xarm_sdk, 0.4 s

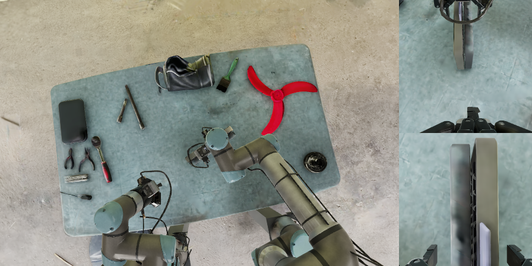R 467 4 116, 0 0 -100, 90 43 0, 87. L 337 254 246, 16 -34 -93, -91 -42 0, 0. Camera 390 76 1233, 13 -2 -99, -17 -99 0
right.set_servo_cartesian([466.5, 4.1, 115.7, -180.0, -0.1, 115.2])
right.set_gripper_position(848)
left.set_servo_cartesian([336.8, 254.5, 245.5, -179.9, -21.7, -65.4])
left.set_gripper_position(0)

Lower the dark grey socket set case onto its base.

right.set_servo_cartesian([463.5, 10.1, 114.2, -180.0, -0.1, 115.3])
right.set_gripper_position(846)
left.set_servo_cartesian([335.7, 256.5, 250.1, -180.2, -22.1, -64.8])
